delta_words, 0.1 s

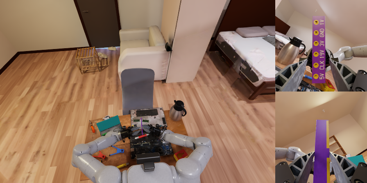R 10 997 479, -88 -43 18, -7 50 86, 29. L -20 1020 464, 95 -22 21, 8 -50 -86, 43. Camera 1251, -3 75 66, 100 3 0

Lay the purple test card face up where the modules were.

R right 0 tipaway 0 close 29 L right 7 tipaway 0 open 1
